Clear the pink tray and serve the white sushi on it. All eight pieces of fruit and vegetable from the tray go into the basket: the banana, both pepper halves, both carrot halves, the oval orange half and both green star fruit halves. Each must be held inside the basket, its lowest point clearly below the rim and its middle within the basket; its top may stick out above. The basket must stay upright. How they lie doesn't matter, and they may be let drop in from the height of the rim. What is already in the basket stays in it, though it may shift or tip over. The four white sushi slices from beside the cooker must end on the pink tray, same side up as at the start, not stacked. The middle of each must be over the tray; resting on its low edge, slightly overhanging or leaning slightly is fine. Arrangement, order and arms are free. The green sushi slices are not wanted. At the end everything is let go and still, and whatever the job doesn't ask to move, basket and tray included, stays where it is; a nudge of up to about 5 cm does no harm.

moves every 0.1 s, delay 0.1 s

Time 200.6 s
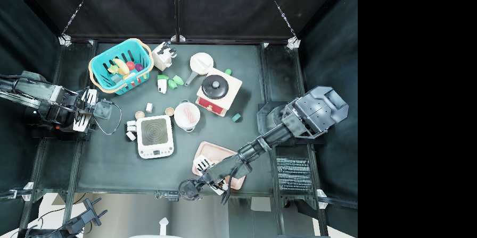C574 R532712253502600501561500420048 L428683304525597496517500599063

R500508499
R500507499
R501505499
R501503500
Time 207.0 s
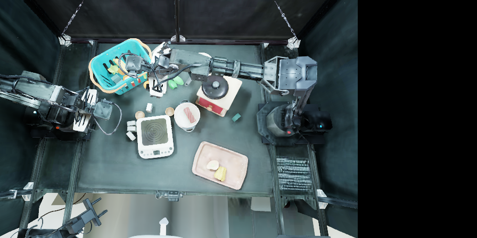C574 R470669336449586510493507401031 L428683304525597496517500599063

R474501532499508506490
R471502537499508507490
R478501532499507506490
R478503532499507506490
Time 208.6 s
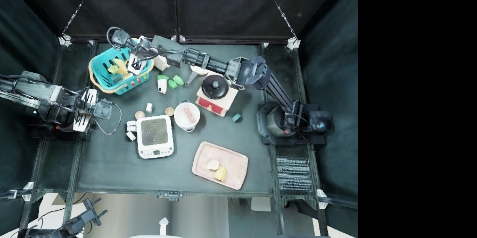C574 R447680364438576520471501404031 L428683304525597496517500599063

R498512510499503501490
R498511510499503501490
R498511509499503502490
R498512508499503501490
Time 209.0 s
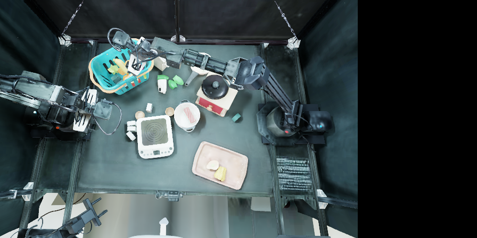C574 R446683365438576520470500405031 L428683304525597496517500599063

R498509507500502501522
R499505507500502501522
R500503506500502501519
R500502506
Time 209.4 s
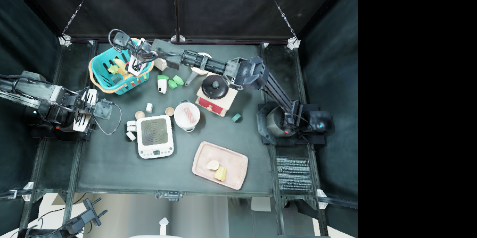C574 R446685366437575521469500405050 L428683304525597496517500599063

R500502507
R500500506
R500500506
R500502504
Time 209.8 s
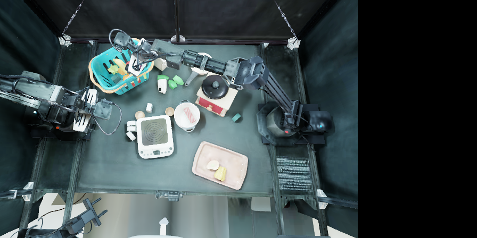C574 R446685367437575521468500405051 L428683304525597496517500599063

R499500502
hold
hold
R499498499
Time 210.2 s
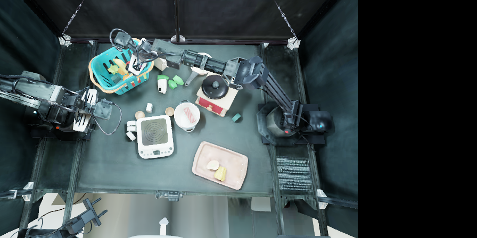C574 R446686368438575522467500406051 L428683304525597496517500599063

hold
R500498499
R500498499
hold
R506486492499499498500
R513473485499499496500
R519466475499499496500
R522460469499498497500
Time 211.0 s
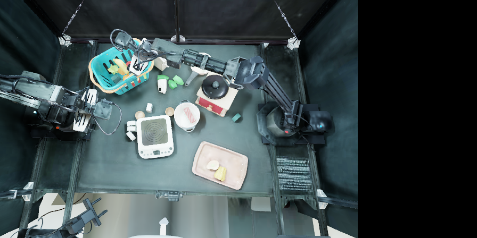C574 R449685366441578520467500406051 L428683304525597496517500599063

R525467463499498496500
R519479472499498497500
R521486473499498496500
R525490472499499495500
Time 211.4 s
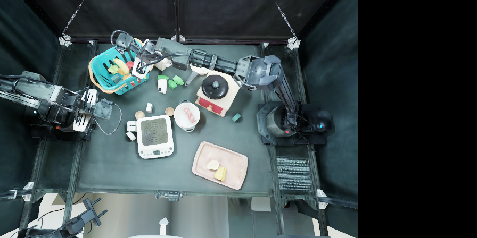C574 R456677356445581518469500405052 L428683304525597496517500599063

R530490467499499494500
R522490473499498496500
R523494472499498495500
R526498470499498494500
